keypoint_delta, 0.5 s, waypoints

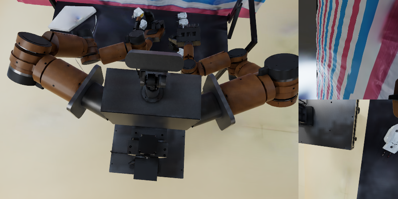R 201 1178 665, -5 98 -21, -66 -19 -72, 69, tips -95 -70 152, -116 -141 156, -93 -160 152, -37 -90 43, -19 -109 36. L -30 1118 839, -45 -60 66, 76 12 63, 32, tips -95 76 147, -102 122 148, -66 124 145, -36 90 44, -19 110 34. Camera 1281, 1 96 27, 100 -1 0

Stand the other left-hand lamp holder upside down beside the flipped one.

R509496505473502491476490504t500500500i500500500l500500499 L490509496539469483545462492t500500500i500501500m500501500r500500499l500500500
